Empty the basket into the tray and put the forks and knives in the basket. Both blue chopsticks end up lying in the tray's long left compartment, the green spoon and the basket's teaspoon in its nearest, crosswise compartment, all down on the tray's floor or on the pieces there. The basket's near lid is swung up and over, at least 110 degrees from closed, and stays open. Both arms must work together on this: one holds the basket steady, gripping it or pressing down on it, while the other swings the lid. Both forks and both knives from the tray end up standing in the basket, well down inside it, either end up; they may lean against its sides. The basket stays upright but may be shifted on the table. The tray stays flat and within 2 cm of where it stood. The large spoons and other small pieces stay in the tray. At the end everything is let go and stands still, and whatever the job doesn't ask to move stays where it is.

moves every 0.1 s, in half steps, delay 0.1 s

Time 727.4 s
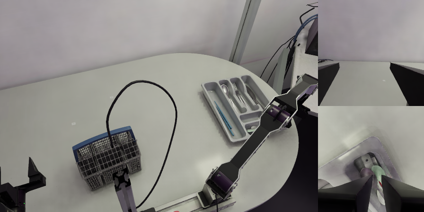C548 R625706407479598494475489404016 L385656333465499594594498535089

hold
R493474497
R484448496
R478438496510488502500
R477442500520476503500
R469456497524472505500
R468468494526470504500
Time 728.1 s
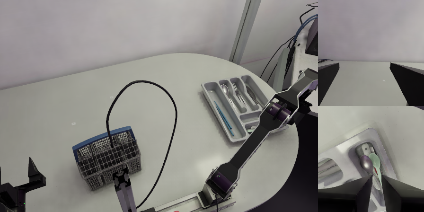C548 R621696406478597498485495401016 L385656333465499594594498535089

R460474491526470504500
R457476490526472505500
R449476489526470505500
R447478488526470505500
R443480487526470505500
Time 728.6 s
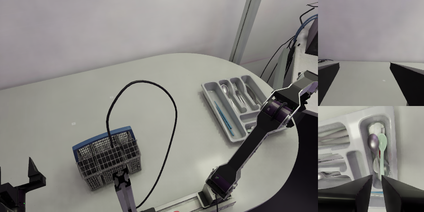C548 R610690405471595515514519403016 L385656333465499594594498535089

R442482489526470504500
R440484488526472504500
R437486487526470504500
R435488486525470503496
R434488488525470503500
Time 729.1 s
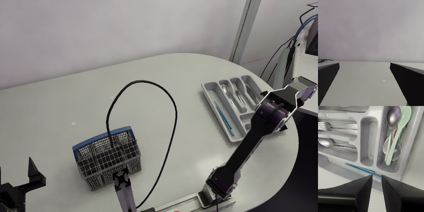C548 R596687402463589527537540416015 L385656333465499594594498535089

R431488489526470504495
R432488487526470504500
R432490487526470504500
R434490488526468504500
R434490488526468504500
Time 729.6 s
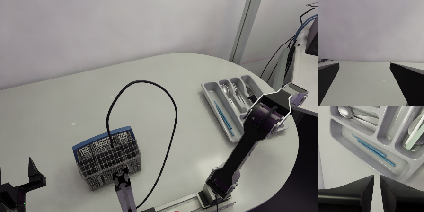C548 R581685400453581535555558440010 L385656333465499594594498535089

R434490488526470504500
R434490488528470504500
R434492488526470504500
R437492487526472504500
R437492487528470504500
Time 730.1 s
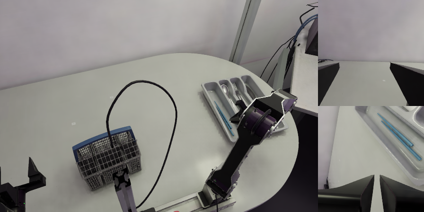C548 R566683397441571538565570471010 L385656333465499594594498535089

R437492487526470504500
R437494487526470504500
R437492485526470504500 L512498507492510503500
R437492485526470505500 L527494512485520507500
R437492485528470506495 L532490516478524509500
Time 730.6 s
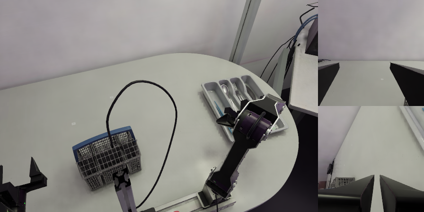C548 R551681395430561537567574506010 L388656334472503596596501528089

R438492483526470505495 L534488517476526508500
R439492481526472505494 L534490517476528508493
R439490481526470505500 L532490516476528506493
R439492481526470505500 L530490518476528506489
R439492481526470505500 L530490518478528507492
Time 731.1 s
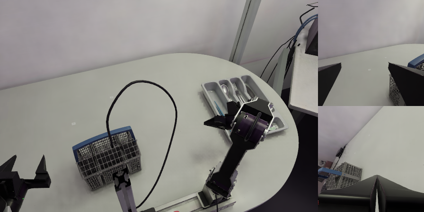C548 R537679391419550530558571539000 L397654338496520598599513502080

R439492481526470505500 L530492518478528507489
R439490481528470506500 L530494516476530506492
R439492479528470506500 L530494516476532506488
R439492479526470505500 L530494518476530506492
R441492480526470505500 L530496518477530504489
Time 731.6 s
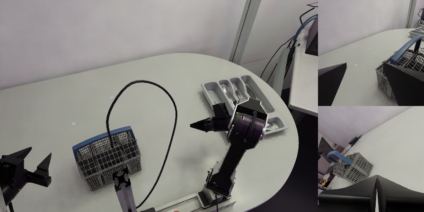C548 R522677386411541519542561567000 L404652342517538591595518474063

R441492480528470506500 L532496516479532505492
R441494480528470506500 L530498518479532505490
R440494477529470507500 L530498518477532504494
R440496477529470507500 L530500518477532504500
R440496477528470506500 L532500518479532505500
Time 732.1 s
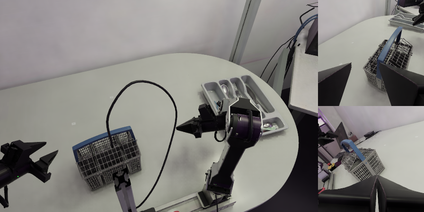C548 R510676382406534506522546586000 L411652345536553577584518449051

R440496477528468506500 L532502516479532505500
R443496476529468507500 L532504516476534506500
R443500476529468507500 L530506518476534506500
R444502479528470506500 L528508517479532505500
R464500487515480506500 L518508513487518501500
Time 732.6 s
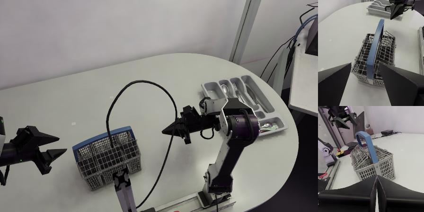C548 R496675377405531489497524597000 L418652348551567554565512425051

R471502487513484505500 L515510510487516501500
R470502489515484506500 L516512508486518503500
R466502487517482506500 L517512511488518504500
R476502491509486504500 L512510509490514503500
R481502493509488504500 L509508504490512503500
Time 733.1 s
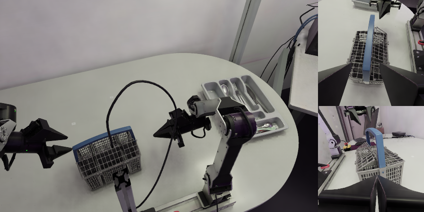C548 R488676373407530479482512598000 L423655350556573538552505415051

R482500496509490504500 L509508504492510503500
R482500497509490504500 L509510505493510502500
R484500498509490504500 L509510504493510502500
R484500498509490504500 L507510505493508502500
R484500496509490504500 L507510503493510502500
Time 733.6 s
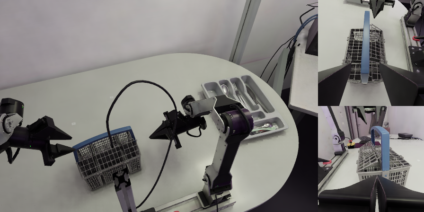C548 R485677372408530474475506597000 L424656351558576531546501411051

R488500498507494503500 L506506502495506502500
R494498500 L502504501
hold
hold
hold
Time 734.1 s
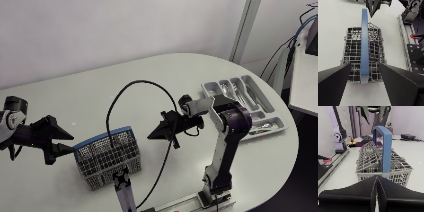C548 R484677371409530472472502596000 L425657351558577527543500409051

R482504496 L507510505500500500494
R469510491500498500500 L514520508500500500494
R461512483 L520528510500500500492
R460514481501496503500 L521534508498502499495
R462512481 L521534508500502500492
R467512481 L521534508497500501494
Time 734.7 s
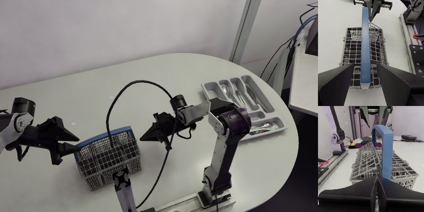C548 R475679370408528472471503596000 L429662354558577528543501409039

R471508480 L514522503
R473504481 L506512500
R485502488 L502504501500500500464
R494502493 L499504502500500500464
L500504500500500500478
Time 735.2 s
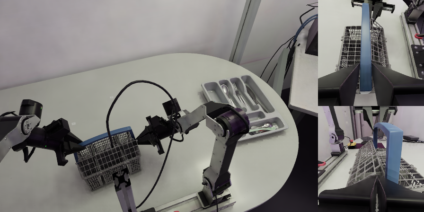C548 R470679367408528471470502596000 L431664354558577527542500409017

L500504500500500500484
L500504500500500500484
L500504500500500500484
R504492489
R510480480501498498500
R512478468502496494500
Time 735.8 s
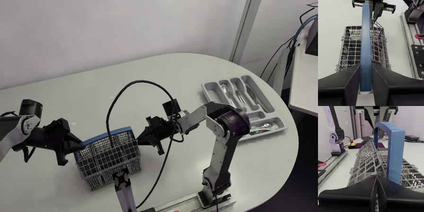C548 R470679365409529471470503595000 L431664354558577527543500409017

R512482464505496493500
R513488460505496491500
R516490459506494489500
R517494460507494488500
R519496462507494488500
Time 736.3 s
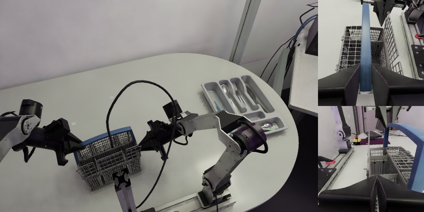C548 R474677356413538469467503594000 L431664354558577527543500410017

R511498476505496493500
R510504480505496493500
R512510481504496491500
R511510476504496491500
R508506486
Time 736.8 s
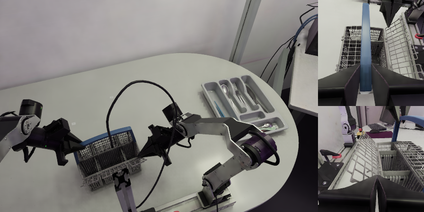C548 R476678351417546468465502593000 L431664354558577527543500410017

R506506489
R505510491
R505512491
R504512491
R504512491
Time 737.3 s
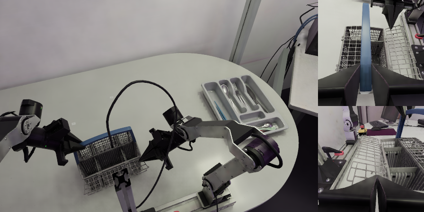C548 R477681349418547467464502593000 L431664354558577527543500410017

R503508493
R503504499
hold
hold
hold
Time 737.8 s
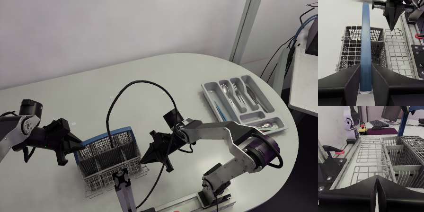C548 R478682348418547467464502593000 L431664354558577527543500410017

hold
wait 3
R519484507 L500504500500500500524
R537470516501500498500 L500504500500500500524
R548462531497512492500 L485482490500500500519
R552460539496522488500 L467456485
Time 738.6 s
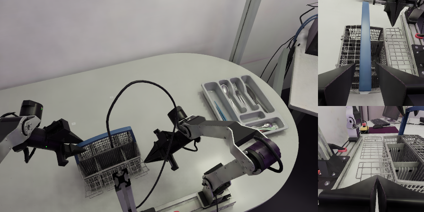C548 R484679350419549468465504594000 L430665353558578526542499409039

R556472545497526484514 L448450478503496497500
R559482548499526485506 L440452477507492494500
R560494550497526484500 L433466468505490493500
R557500552496524483500 L432474466505488493500
R557504552493522485505 L430478465505486493500
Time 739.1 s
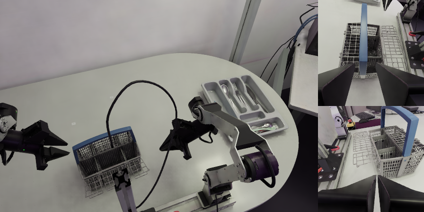C548 R498676361421559483486509599003 L417658347560575528544499410039

R557506552493522485506 L430480465505488493500
R559508552493522485506 L431482463505488493500
R557510552494520487500 L430482465504486491500
R558510550494520487505 L437482470504486491500
R558512550492520486500 L442484474503486493500
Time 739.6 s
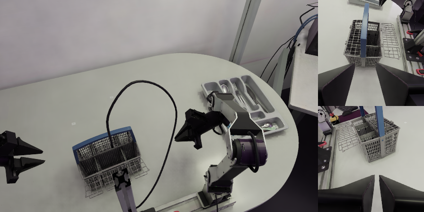C548 R511678372427567492502514599009 L403655338561571535549500413039

R558512550493520485505 L465488485501490496500
R560512550493520485500 L484492496501494498500
R560510550492520486505 L497494501
R560510550492520486500 L499494502
R561512549492520486505 L500492500
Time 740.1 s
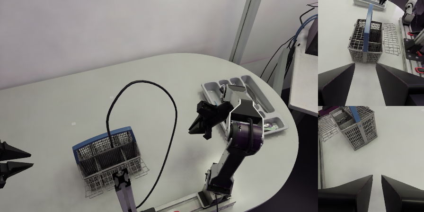C548 R527682384436577501522517596017 L397655335561569538553499415039

R559512548494520487500 L500492500
R561512549495520485505 L500494500
R562512551495520485500
R562510551495520485500
R562512551495520485500
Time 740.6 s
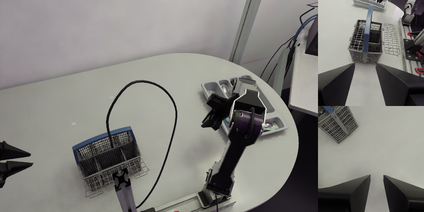C548 R541684395446584506540519590023 L397654335561569538553500415039

R562510551495520485506
R564510552495520485506
R564510550495520485506
R564510550495520485500
R564510550495520485500
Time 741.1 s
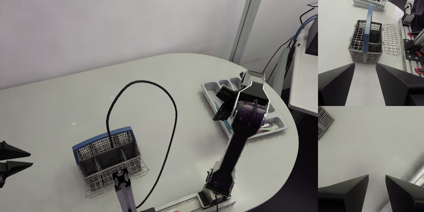C548 R556687406459591509556518581030 L397654335561569538553500415039

R564510550495520485500
R564510550496520483500
R564510550497520484500
R563510549497520486500
R564510550497520486500
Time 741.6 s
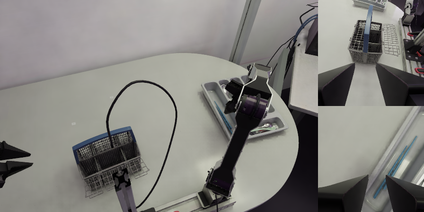C548 R571689417472595511571512569031 L397654335561569538553500415039

R564510550497520484500
R563510547497520484500
R563512547499520485500
R563512547499520487500
R563512547499520485500
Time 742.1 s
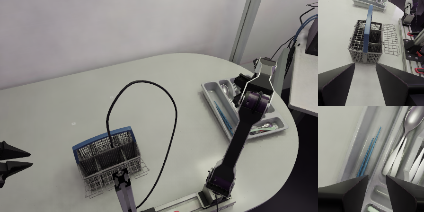C548 R587692428487598513583503556031 L397654335561569538553500415039

R563514547499520485500
R563514547499520485500
R564514546499520485500
R564516546502520484500
R562516545504518484500
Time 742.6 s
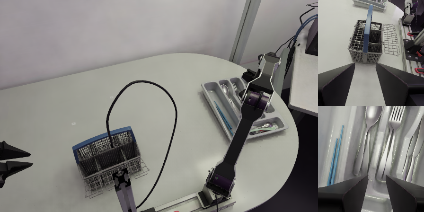C548 R601694438501599514590493543031 L397654335561569538553500415039

R538512529502512490500
R533510525502510490500
R536508524502512490500
R537508527504512491500
R525508518502508494500
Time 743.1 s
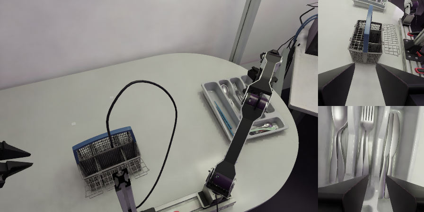C548 R611696445513598515593483533031 L397654335561569538553500415039

R520506514502508494500
R518504513502508494500
R517504511502506494500
R516506508500506494500
R514506508500506496500
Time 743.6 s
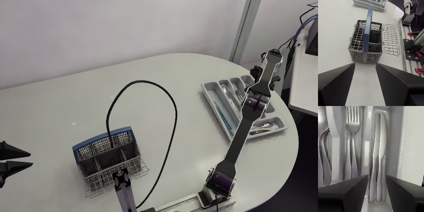C548 R616698448519597516593477527031 L397654335561569538553500415039

R514504509501506496500
R514504509501506496500
R511502506
R507502505
hold
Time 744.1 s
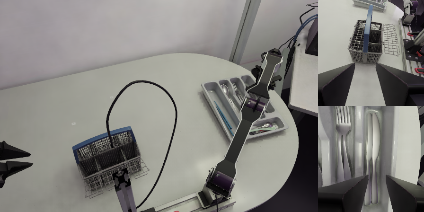C548 R618698450521596516594475525031 L397654335561569538553500415039

hold
hold
hold
R500508500503500503484
R501512503503500508484
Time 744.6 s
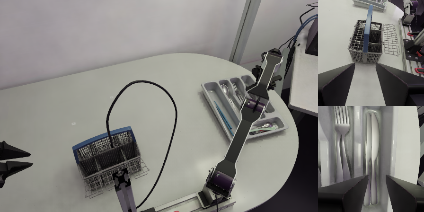C548 R619699451522596516594475524025 L397654335561569538553500415039

R502518501505500510490
R503516503507500511500
R500516504505498510500
R500516504505498510500
R499518504503498508500
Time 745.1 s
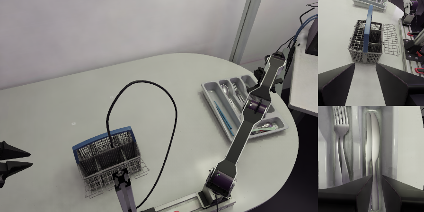C548 R619702451513597520596482523015 L397654335561569538553500415039

R499516502
R499516504503498503500
R497518503
R499512502
R499510502
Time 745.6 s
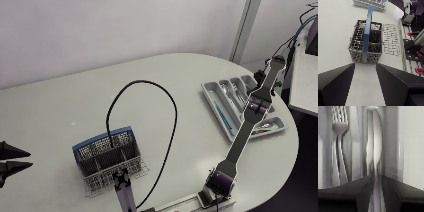C548 R619706451511597520596485523015 L397654335561569538553500415039

R499512504
R497514501
R497514501
R499514502
R499512502
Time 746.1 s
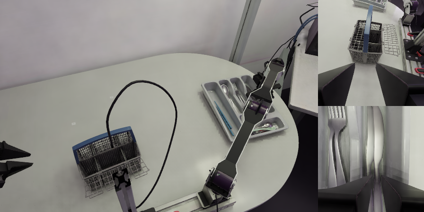C548 R620710451511597521596484523015 L397654335561569538553500415039

R499512502
R499508504
R499508504
R497508503
R497510501
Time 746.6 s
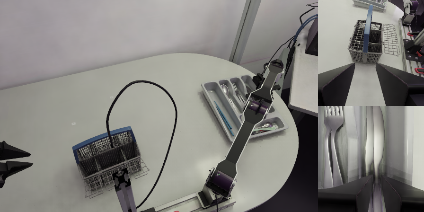C548 R620711451511597521596484523015 L397654335561569538553500415039

R497510501
R497510501
R497512501
R496514500
R496514500
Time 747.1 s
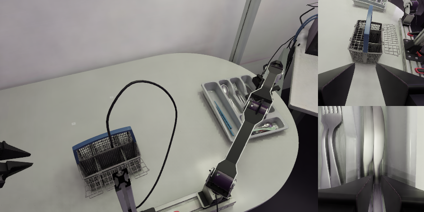C548 R620712451511597522596484523015 L397654335561569538553500415039

R496516500
R500500500500500500500
hold
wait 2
R497504501499500508500
R497506501496500516500
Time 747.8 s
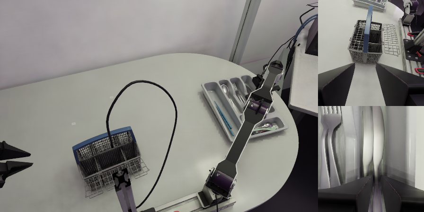C548 R620712451510597521596485523015 L397654335561569538553500415039

R502506501498500512485
R503506503500500504485
R500502504500498500490
R501504503500498500490
R499504502500498500490
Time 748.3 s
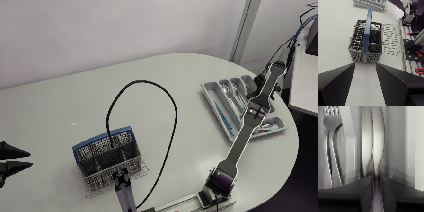C548 R620713451506598520597490523011 L397654335561569538553500415039

R499504502
R499506502
R497504501
R498504499
hold
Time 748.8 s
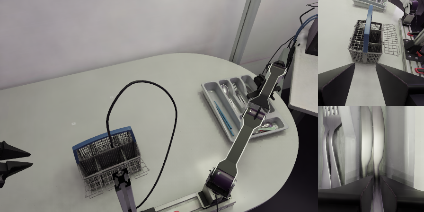C548 R620713452506598521597489523011 L397654335561569538553500415039

hold
R500502500501498496490
R501500503498496493490
R501500498503498493490
R498472499507498492490
R499446497512500492490
